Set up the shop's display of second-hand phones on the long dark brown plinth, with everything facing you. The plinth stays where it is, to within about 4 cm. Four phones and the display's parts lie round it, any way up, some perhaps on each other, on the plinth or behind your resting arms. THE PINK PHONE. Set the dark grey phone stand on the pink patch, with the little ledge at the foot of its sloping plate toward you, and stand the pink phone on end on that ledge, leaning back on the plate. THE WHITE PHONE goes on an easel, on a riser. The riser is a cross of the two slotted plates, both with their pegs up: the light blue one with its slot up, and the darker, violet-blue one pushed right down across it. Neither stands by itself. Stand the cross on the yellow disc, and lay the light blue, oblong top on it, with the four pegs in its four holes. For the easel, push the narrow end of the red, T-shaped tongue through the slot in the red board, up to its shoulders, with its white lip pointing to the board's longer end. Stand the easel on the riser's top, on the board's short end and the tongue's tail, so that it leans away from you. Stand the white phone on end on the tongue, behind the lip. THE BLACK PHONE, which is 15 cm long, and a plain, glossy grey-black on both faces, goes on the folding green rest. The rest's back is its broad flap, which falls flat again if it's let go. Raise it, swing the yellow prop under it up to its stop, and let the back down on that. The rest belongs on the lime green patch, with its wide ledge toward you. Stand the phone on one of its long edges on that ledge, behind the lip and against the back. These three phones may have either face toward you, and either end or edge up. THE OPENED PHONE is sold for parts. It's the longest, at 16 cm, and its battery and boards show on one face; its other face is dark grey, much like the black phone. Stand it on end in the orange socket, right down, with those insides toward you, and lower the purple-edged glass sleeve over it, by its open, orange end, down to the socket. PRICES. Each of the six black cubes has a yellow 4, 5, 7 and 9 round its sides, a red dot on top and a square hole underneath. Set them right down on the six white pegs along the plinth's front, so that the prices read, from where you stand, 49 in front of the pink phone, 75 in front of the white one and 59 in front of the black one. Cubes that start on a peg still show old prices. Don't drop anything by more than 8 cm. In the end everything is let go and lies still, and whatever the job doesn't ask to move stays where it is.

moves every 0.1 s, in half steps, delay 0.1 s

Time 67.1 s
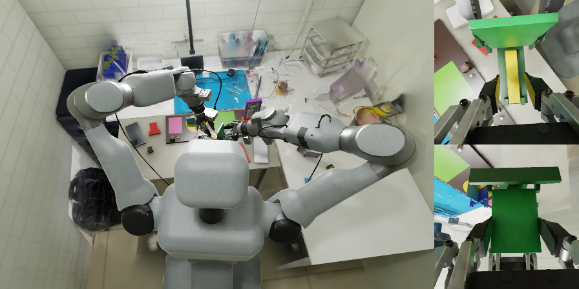C560 R504735399435569532456499410060e605631321 L497744403533593484457499410032e417632357

L505512495e493510507
L507514494e493512507
L509514494
L507516494
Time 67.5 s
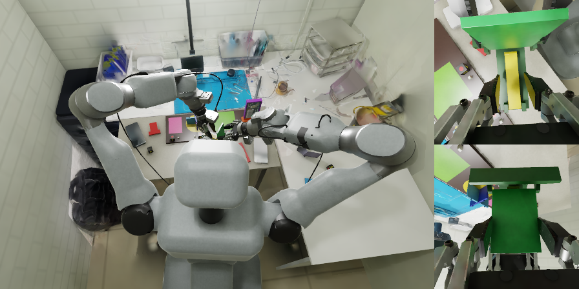C560 R504735399435569532456499410060e605631321 L498746403533593483457499410032e417634359

L505516495
L503512495
L501506496
hold
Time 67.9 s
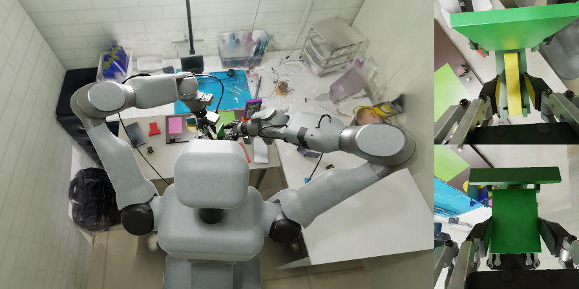C560 R504735399435569532456499410060e605631321 L499748402533593483457499410032e417634360

hold
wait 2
L502500500500500500468
L500500500500500500468
L500500500500500500479
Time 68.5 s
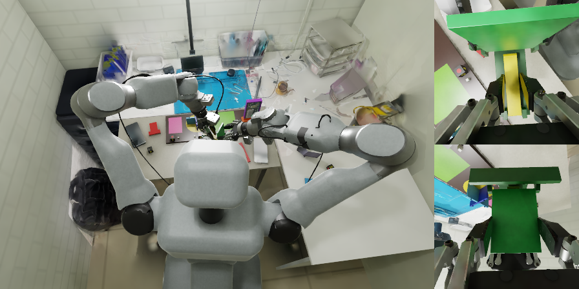C560 R504735399435569532456499410060e605631321 L499748402533593483457499410020e417634360

L500500500500500500483
L500500500500500500483
L500500500500500500483
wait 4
L500494500495500487490
L500488500489500474490
L498484500483498467490
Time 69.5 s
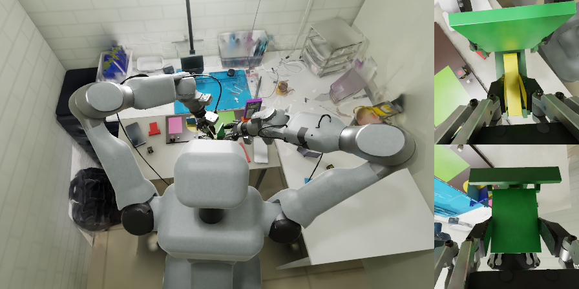C560 R504735399435569532456499410060e605631321 L499748402538590481456500410018e414636360

L498484500483500469490
L498484502483500469490
L498484502483500469490
L496486503483498469490
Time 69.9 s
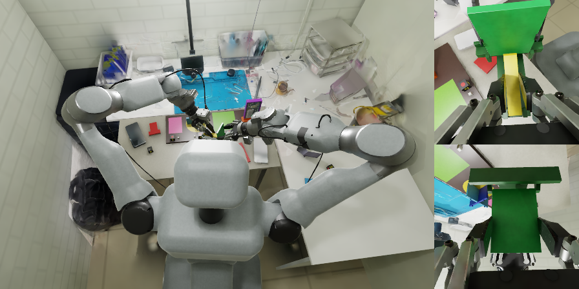C560 R504735399435569532456499410060e605631321 L498744402558577471456499410018e404646362

L496486503485498468490
L495486503485500466490
L495486503483500467490
L493486506483500469490
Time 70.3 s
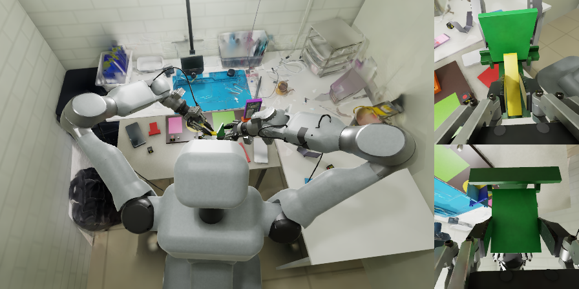C560 R504735399435569532456499410060e605631321 L497742403574558464457500410018e396657364

L493486506485500468490
L496494503492500481490
L498498500497500495490
L500496500
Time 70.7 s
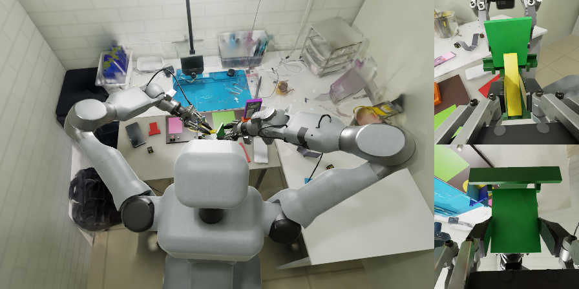C560 R504735399435569532456499410060e605631321 L496740403582542460457499410018e393667366

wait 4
L500498500500500498517
L500498500500500498517
L500500500500500500514
hold
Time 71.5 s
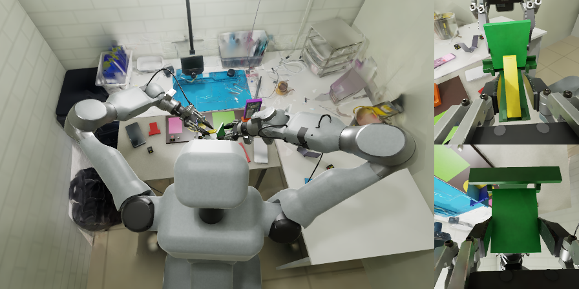C560 R504735399435569532456499410060e605631321 L496739403582541460456499410032e393667366

hold
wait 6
L487494509
L474488513
R503508514502510500490 L460478516507494505500
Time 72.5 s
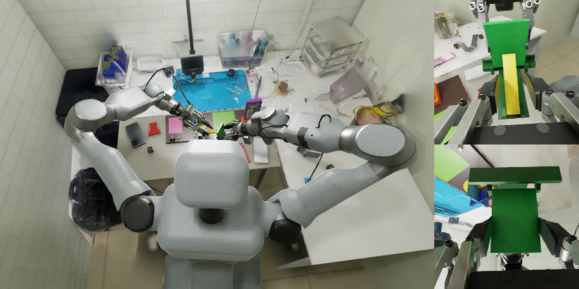C560 R504735399435569532456499410060e605631321 L495739404582541460456499410033e392666365

R506516527502518502490 L452472516512490510500
R505528544500530502490 L456470505517488515500
R508538562500540502490 L464474495520486520500
R508544568502544502490 L475476487517490515500
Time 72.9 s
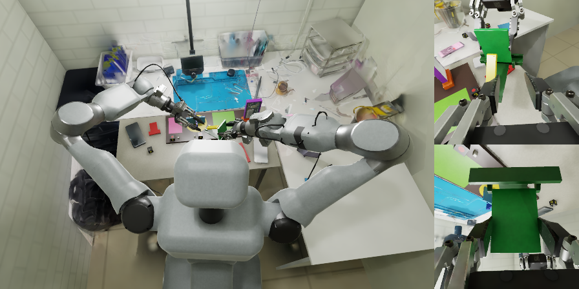C560 R507739408442568545439500421060e602631326 L485735407580553471464504407033e386661357

R508546572500548502490 L483480487512494510500
R507548572500548502490 L492492491505496505500
R508544578502548502490 L501494496
R508546578502548502490
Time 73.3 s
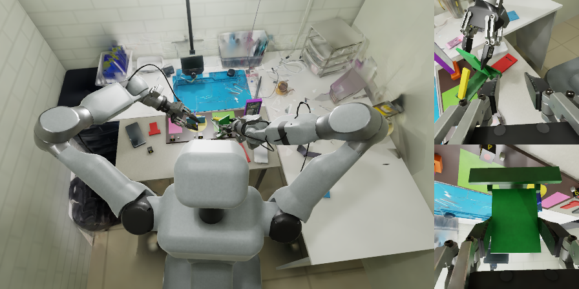C560 R511749424462567564414500448060e593634341 L482732406578559479468509406033e382655349

R508544580502548502490
R507542576502546502490
R505538575502544502490
R500540549502526502490
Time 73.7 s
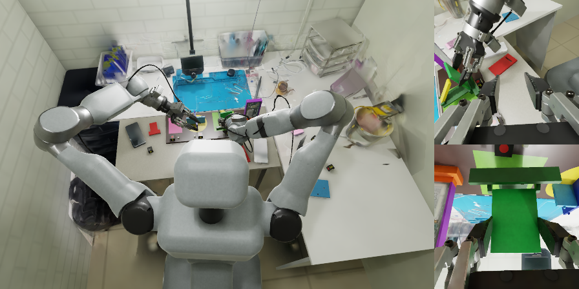C560 R514758439487566574402500482060e580641358 L482732405578559479468509406033e382655349

R495542526502510502490
R501528506e502532520
R500510502e510518508
R496496503
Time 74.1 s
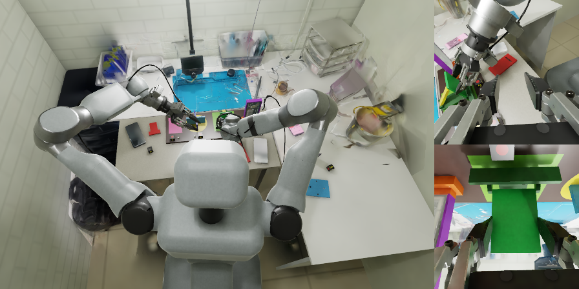C560 R514765444493565575400500490060e575648365 L482732405578559479468509406033e382655349

R496496503
R498496502
R498496502
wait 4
R500508502
R502514502
R502520500
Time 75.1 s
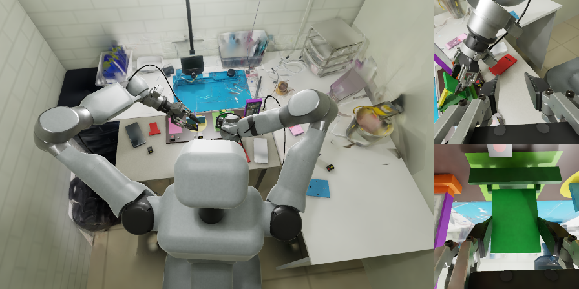C560 R514765444493565576400500490060e576649365 L482732405578559479468509406033e382655349

R502514498e512522508
R500512498e516526509
R500516498
R498518498
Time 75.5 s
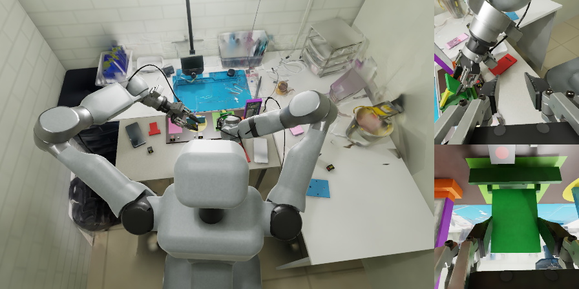C560 R514768444493565576400500490060e577652366 L482732405578559479468509406033e382655349

R500512500
R500508498
R500504498e507512503
Re509512502
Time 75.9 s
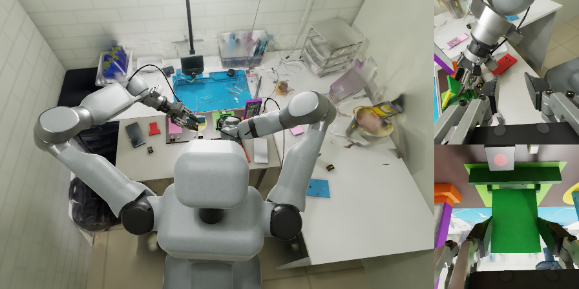C560 R514769445493565576400500490060e578654367 L482732405578559479468509406033e382655349

R500504498
R498502498
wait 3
R500502502489500498490
R499504504481500498490
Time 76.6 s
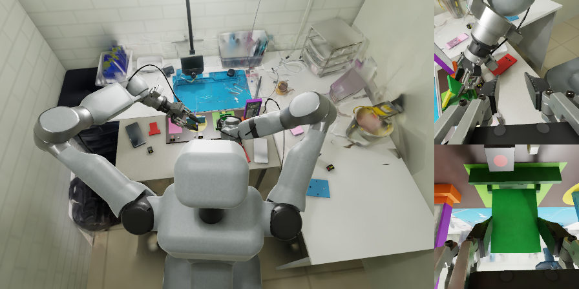C560 R514770445493566575400500490060e579654367 L482732405578559479468509406033e382655349

R499504506477500499490
R500504508475500497490
R500504508475500497490
R499504506477500497490e501510506
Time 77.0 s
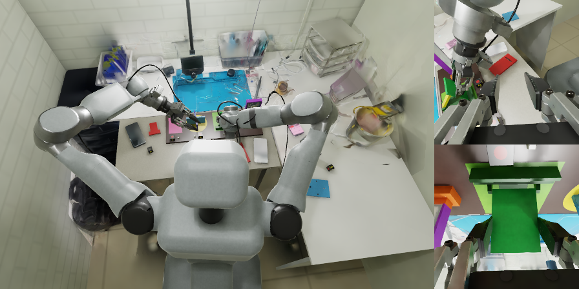C560 R514770446494578563400500490060e579654367 L482732405578559479468509406033e382655349

R499504506477500499490e500514508
R500506508477502499490
R500502508487502498490
R499500506
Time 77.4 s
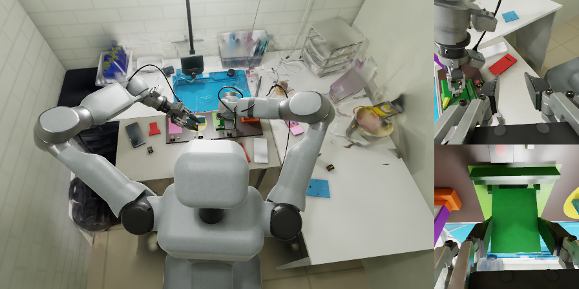C560 R514771447496587550400501490060e578655368 L482732405578559479468509406033e382655349

hold
hold
hold
R500500500498500500517
R500500500498500500517
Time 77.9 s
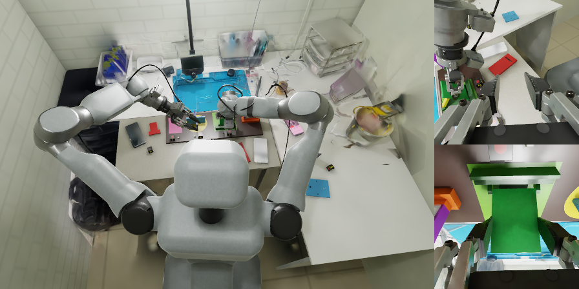C560 R514771448496587549400501491060e577655368 L482732405578559479468509406033e382655349

R500500500500500500514
R499502496500500500505
R499502496
hold
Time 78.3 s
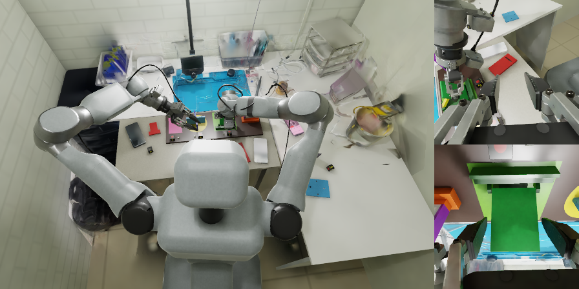C560 R513771448496587549400500491075e577655368 L482732405578559479468509406033e382655349

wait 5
R502482491
R502464481
R514444471500502500500
R527438460498506500500
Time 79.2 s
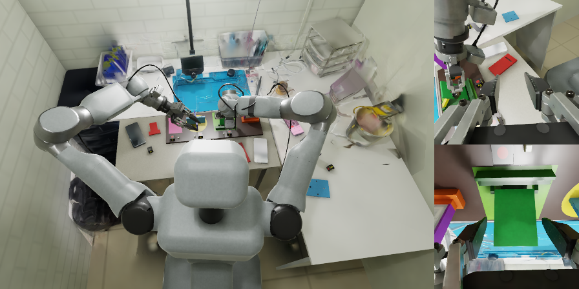C560 R515767445497587548400501492075e579652366 L482732405578559479468509406033e382655349

R569462459494518499500
R603490463489528498500
R623506465487534497500
R620506467489532496500
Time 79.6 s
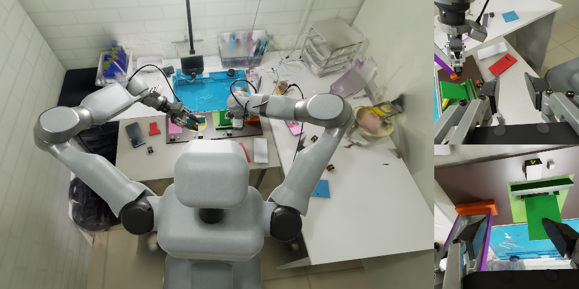C560 R531762436505590543400502507075e589648358 L482732405578559479468509406033e382655349

R620506467489532496500
R621506465489534496500
R622504467489534496500e534490465
R622504467487534497500e530492465
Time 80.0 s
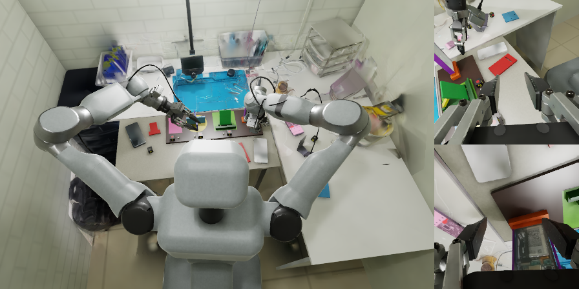C560 R556763428516593532405506531075e598648351 L482732405578559479468509406033e382655349

R626502468489534496500
R625504471489534496500
R622504467487534497500
R622504469489534496500
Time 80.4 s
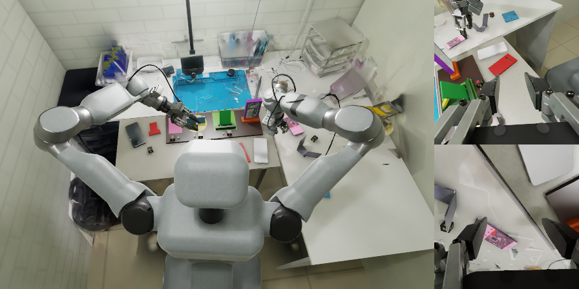C560 R581765420525595517415513552075e605648344 L482732405578559479468509406033e382655349

R621504471491532496500
R614504471489532496500
R589502478491526498500e504496491
R567500488496518499500e497492495
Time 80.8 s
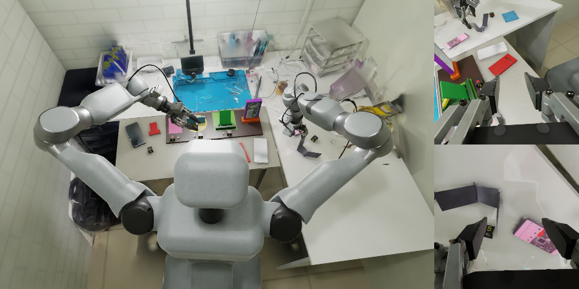C560 R603766413529596503429520568075e610650340 L482732405578559479468509406033e382655349

R536496497500508498500
R513496502
hold
hold
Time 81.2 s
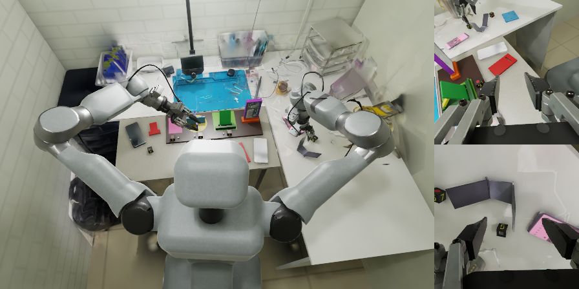C560 R610766412530595500433521572075e610649340 L482732405578559479468509406033e382655349

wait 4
R502510502498500498460
R505520503497500496460
R505526503497500495462
R505526503497502495480
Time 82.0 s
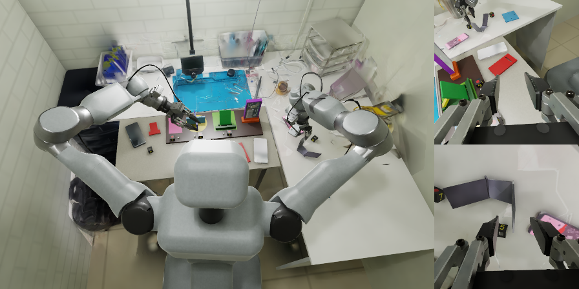C560 R610768413532595499434523572040e609650341 L482732405578559479468509406033e382655349

R506530501497500496491
R508530500
R508524498e489504515
R506520499e488502513
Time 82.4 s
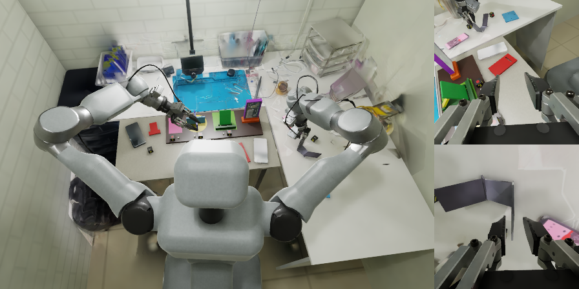C560 R611774413533594498434525571026e608652345 L482732405578559479468509406033e382655349

R506516499
R508516498
R506516499
R506516499
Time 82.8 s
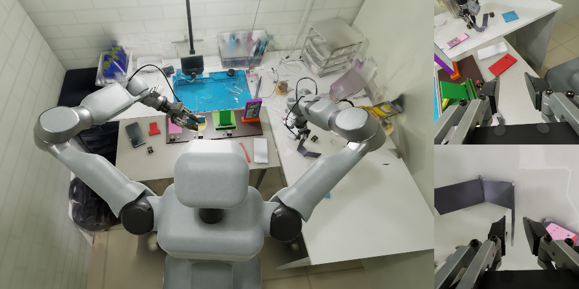C560 R612777413534594498434525571026e607652346 L482732405578559479468509406033e382655349

R506516499
R506512499
R504506499
hold
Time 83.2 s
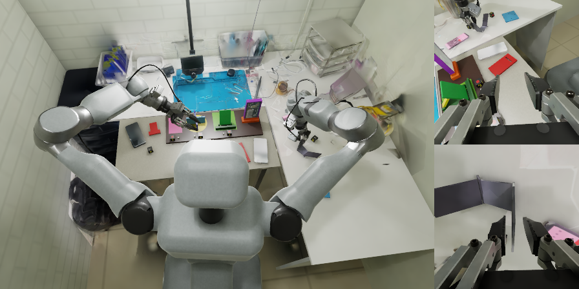C560 R613779413534594498434525571026e607653347 L482732405578559479468509406033e382655349

hold
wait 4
R500500500500500498473 L500500500500500500524
R500500500500500498473 L500500500500500500524
R500500500500500500485 L500500500500500500516
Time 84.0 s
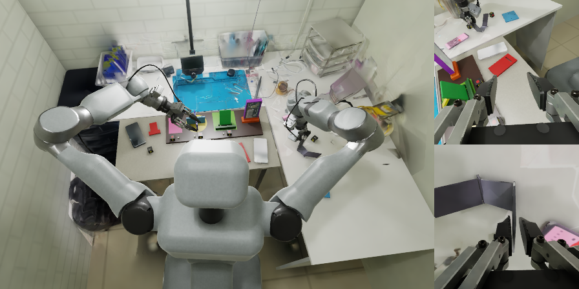C560 R613779413534594498435525571009e607654347 L482732405578559479468509406047e382655349

hold
hold
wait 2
R500476500 L505504497507496494500
R500452500 L511510494514492489500
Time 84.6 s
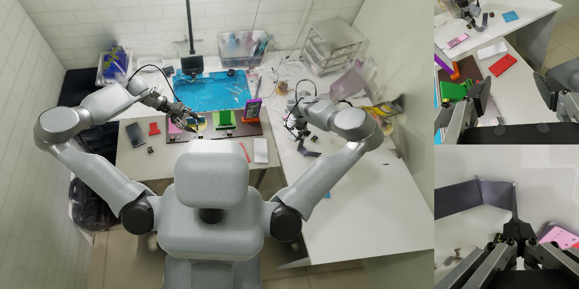C560 R614779413534594498435525571003e606653347 L483732406578559481469510406057e381656348

R462442506497516507498 L517516484525486483500
R425446505495530515498 L525520481532482477500
R398458519494538522498 L530522467535480470500
R385474517491546526498e455496540 L534524467536478468500
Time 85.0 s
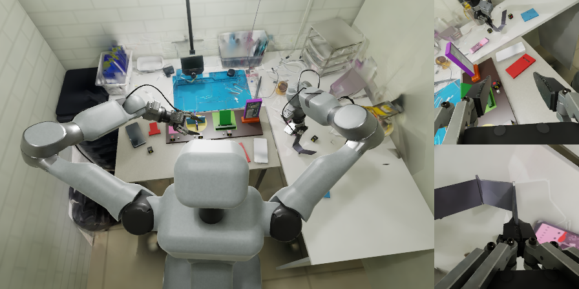C560 R603769412525596489444524580003e604650348 L486736406587550503484535408057e372662338

R379484518490548529498e452498543 L536526464534480468500
R387484515489550525498 L536528464535480470500
R386484513489550525498 L534530467534478468500e482570491
R378484513489548527498 L534530465532478469500e499566523
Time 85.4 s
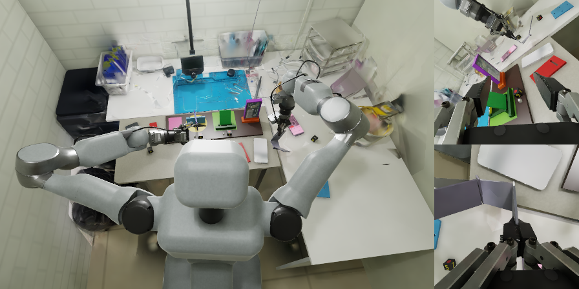C560 R577765414498597476472522594003e597651355 L492740402592524531510563423057e364676330

R378484513490548529498e485506515 L530532467531480471500
R376486511490548529498e490504510 L530534469529482472500
R384486509489548525498 L524532477520486480500
R377486507488548529498 L515530485514490487500
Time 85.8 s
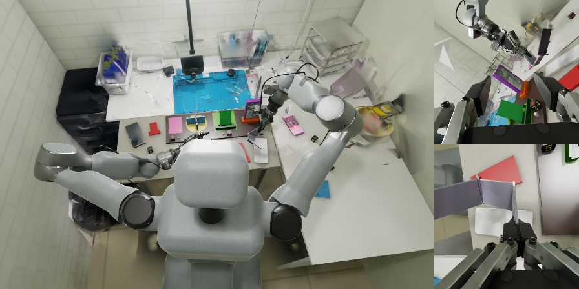C560 R550761417468592475503527596003e595653357 L498744398588494547535575444057e367688340

R378486504490546529498 L507516494507494493500
R384488501489544527498 L504512497
R407488496490532520498
R431492494493522516498 Le509488516
